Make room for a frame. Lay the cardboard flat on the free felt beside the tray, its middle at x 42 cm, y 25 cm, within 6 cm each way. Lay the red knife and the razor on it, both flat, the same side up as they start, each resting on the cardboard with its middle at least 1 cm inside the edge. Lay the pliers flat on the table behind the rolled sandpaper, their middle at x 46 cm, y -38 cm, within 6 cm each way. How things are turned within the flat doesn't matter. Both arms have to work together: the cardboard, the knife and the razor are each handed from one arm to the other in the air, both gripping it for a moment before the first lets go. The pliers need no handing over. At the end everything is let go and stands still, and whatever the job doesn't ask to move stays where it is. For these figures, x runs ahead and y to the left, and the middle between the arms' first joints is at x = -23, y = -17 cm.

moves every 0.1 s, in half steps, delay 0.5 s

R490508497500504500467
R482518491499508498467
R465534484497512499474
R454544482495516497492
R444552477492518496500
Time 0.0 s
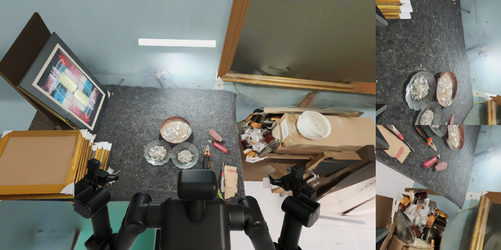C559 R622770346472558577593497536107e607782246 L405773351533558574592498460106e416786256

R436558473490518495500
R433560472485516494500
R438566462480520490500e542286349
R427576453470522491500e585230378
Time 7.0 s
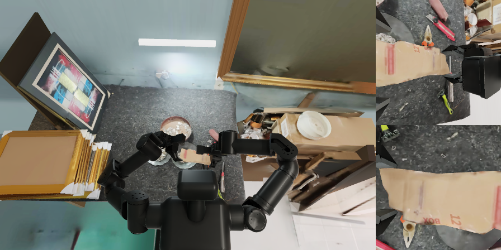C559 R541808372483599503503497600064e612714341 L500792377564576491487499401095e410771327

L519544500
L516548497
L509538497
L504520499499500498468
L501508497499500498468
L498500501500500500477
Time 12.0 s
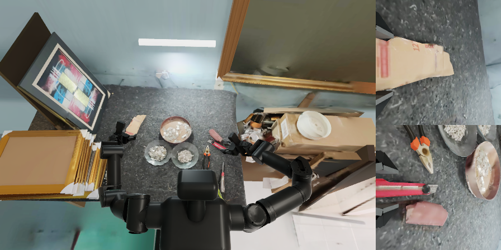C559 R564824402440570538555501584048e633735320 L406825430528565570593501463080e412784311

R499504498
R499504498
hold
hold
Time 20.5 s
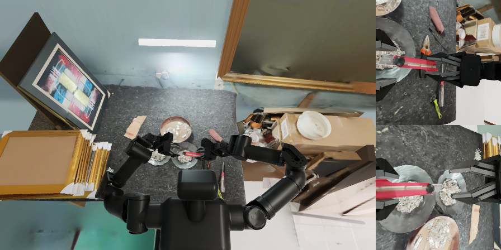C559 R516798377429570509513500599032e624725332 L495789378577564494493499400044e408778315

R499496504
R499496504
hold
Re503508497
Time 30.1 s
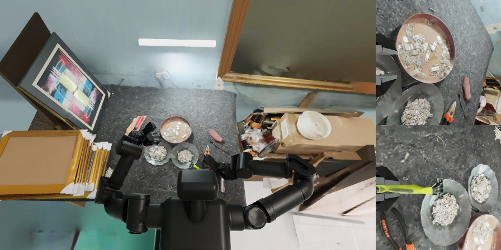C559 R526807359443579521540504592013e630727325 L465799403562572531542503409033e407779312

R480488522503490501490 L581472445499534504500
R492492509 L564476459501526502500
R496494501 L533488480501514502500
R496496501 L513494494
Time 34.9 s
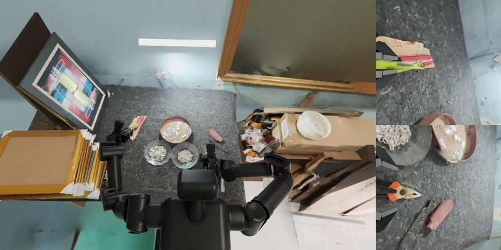C559 R537812386503570571600499497057e619748334 L405815431531558576592501462015e414786309

R503502501
R505502503
hold
hold
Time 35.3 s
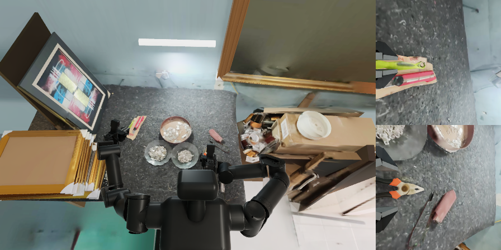C559 R538813386506570571600500491057e616752335 L401817434529557577594500465015e415785313

hold
R501506502500502506500 L498508501
R499510504500504513500 L498514501
R499512504501506516500 L500520500500498500490
R499512503501506516500 L503522501
R500526500499504509500 L504524499
R502536499 L502522499
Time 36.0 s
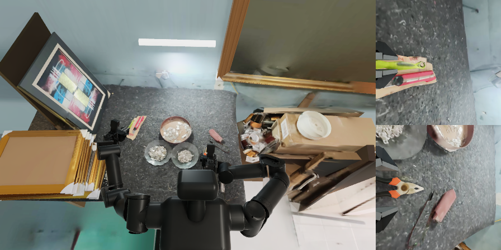C559 R538814386506570571599502490057e616753334 L401817434529557577594500465015e415785313

R499540498 L502516499
R499542496 L502510499
R499530496 L503508501
R499520496 L503508501
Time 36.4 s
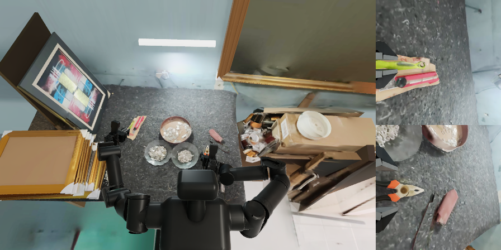C559 R538817387502570571598512486057e617755332 L400821434528557577594500466015e416786313

R497508499 L503506501
R497504499
hold
hold
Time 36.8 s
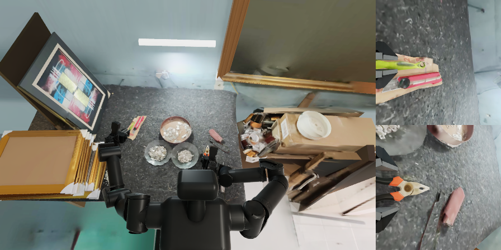C559 R538824387502570571598512486057e616758331 L400823434528557577594500466015e416786312

hold
hold
hold
hold
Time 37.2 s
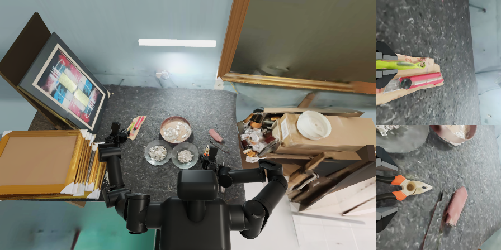C559 R538825387502570571598512486057e616759331 L401823434528557577594500466015e416786313

hold
R499500498500500500468 L500500500500500500516
R500500500500500500468 L500500500500500500516
R499500498500500500478 L500500500500500500513
R501502497500500500486
R501502497500500500486
R499502498500500500486
R500472500 L497476492
R502442499 L496450487
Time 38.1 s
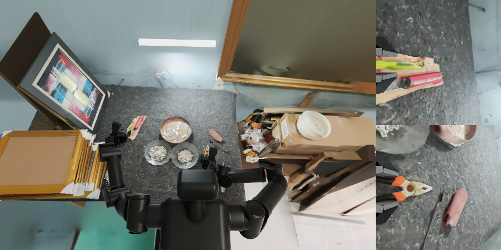C559 R538825387501570571598512486041e616759331 L401823434528557577594500466029e416786313

R512430536503494501490 L485424467
R524438570504492501490 L479414450
R546458611506490500490 L476428447
R556474635506486500490 L478444453
R572478649506488498490 L488474470
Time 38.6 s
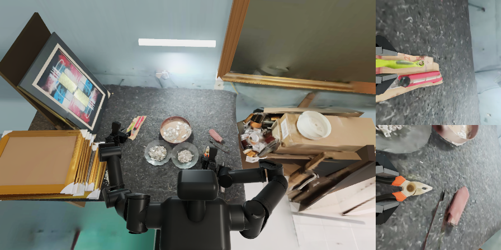C559 R538821385502572570598511486041e617756331 L401819433528557577594500466029e415786311

R567476648506488500490 L494492489
R567476646506486500490 L501502496
R566478645506486498490
R566478645506486498490
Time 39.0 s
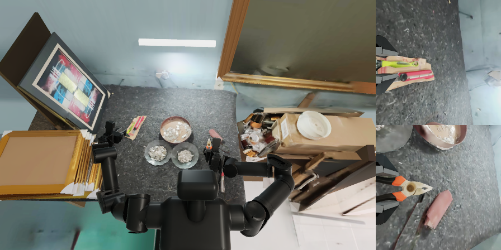C559 R544816403494572569599512497041e621747332 L397804423528557577594500466029e411786306

R563480643504486499490
R554494615504490499490
R541502590506494498490
R520532546
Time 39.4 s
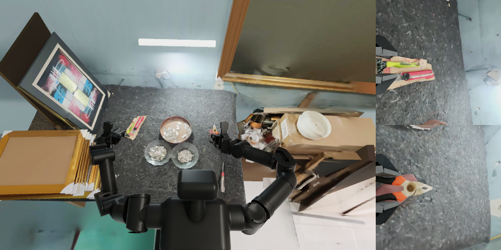C559 R557815430485571568599512509041e619741336 L396803422528557577594500466029e410786304

R508552518
R499546503
R501526502
R500502506
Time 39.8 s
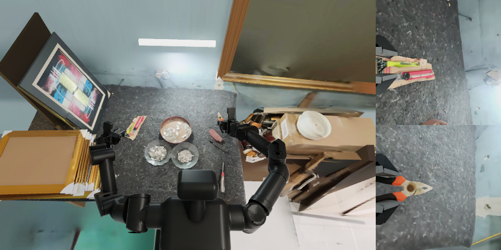C559 R567815453478570568598512518041e610740343 L396803422528557577594500466029e410786304

R500496506
R500494506
R499494504
R499494504
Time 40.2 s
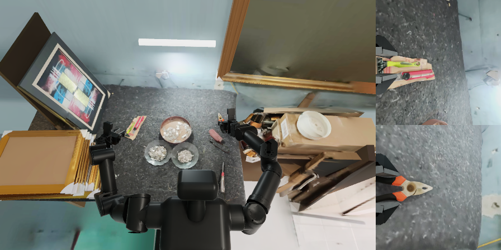C559 R568824454479570568598512518041e604744346 L396803422528557577594500466029e410786304

R499494504
R499494504
R499496503
R499496503
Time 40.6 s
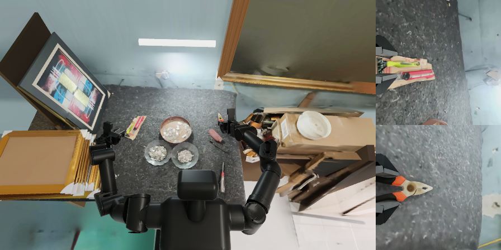C559 R568824455479570568598512518041e604744346 L396803422528557577594500466029e410786304

R499496503
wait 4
R500498500500500500520
R500498500500500500520
R502492499500500500516
R501490497
R501470491
R501452485
R504432463
R505422441
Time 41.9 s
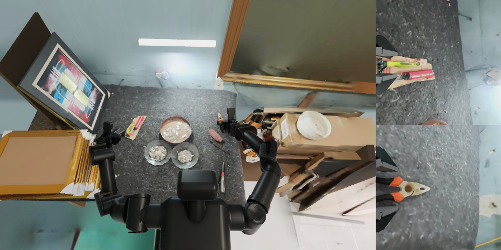C559 R568823455479569569598512518059e605743346 L396803422528557577594500466029e410786304

R504436442
R501452453
R499478473
R501494489
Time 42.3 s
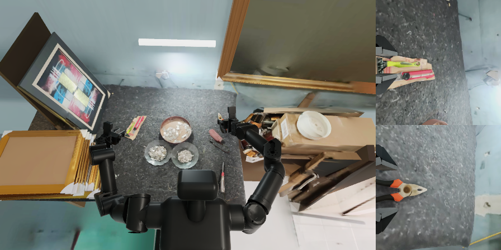C559 R568814452480570569598511518059e610739343 L396803422528557577594500466029e410786304

R499504496
R501504496
R501504496
R501504496
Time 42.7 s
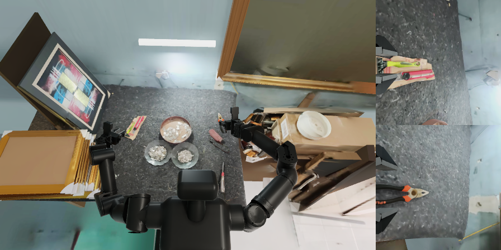C559 R569804443479569569598511518059e619733337 L396803422528557577594500466029e410786304

R501504497
R499504498
hold
hold
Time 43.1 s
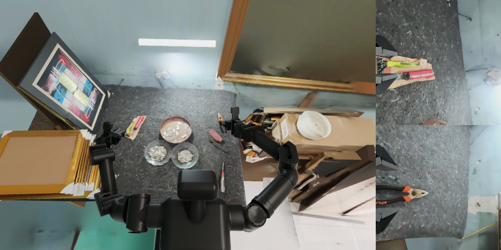C559 R569803443479569569598512518059e620733336 L396803422528557577594500466029e410786304

hold
hold
hold
hold
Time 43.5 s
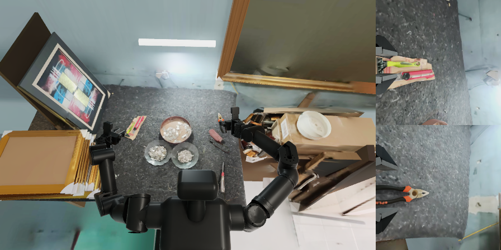C559 R569804443479569569598512518059e620733336 L396803422528557577594500466029e410786304

hold
hold
hold
hold
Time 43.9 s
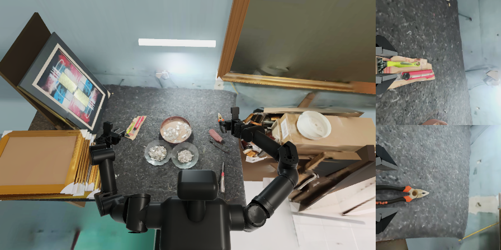C559 R569804443479570569598512518059e620733336 L396803422528557577594500466029e410786304

done
